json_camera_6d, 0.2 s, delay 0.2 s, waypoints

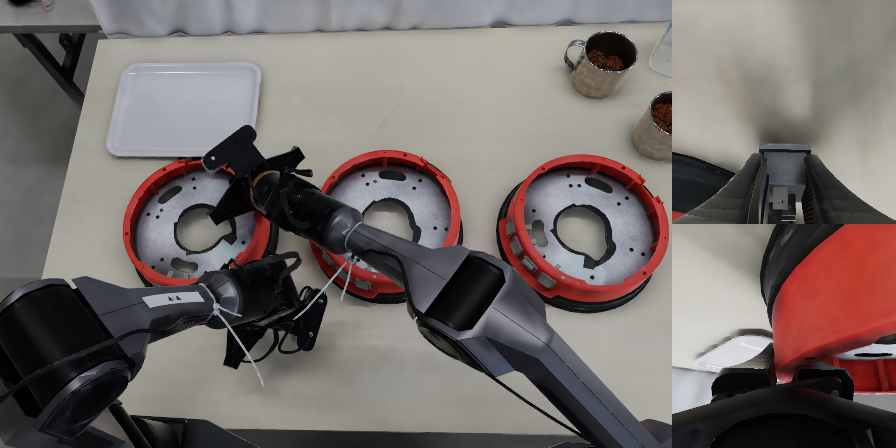R -145 -72 902, -40 -21 89, -76 61 -21, 11. L -129 135 846, -24 27 93, -32 88 -34, 19. Camera 853, -7 -38 -92
{"right": {"position": [-0.145, -0.072, 0.902], "rotation": [0.502, 0.764, 0.405, -0.764, 0.611, -0.206], "gripper": 0.011}, "left": {"position": [-0.129, 0.135, 0.846], "rotation": [0.915, 0.382, 0.125, -0.322, 0.883, -0.342], "gripper": 0.019}}

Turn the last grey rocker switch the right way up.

{"right": {"position": [-0.145, -0.067, 0.910], "rotation": [0.517, 0.759, 0.396, -0.758, 0.621, -0.199], "gripper": 0.000}, "left": {"position": [-0.122, 0.135, 0.844], "rotation": [0.836, 0.546, 0.056, -0.506, 0.807, -0.305], "gripper": 0.013}}
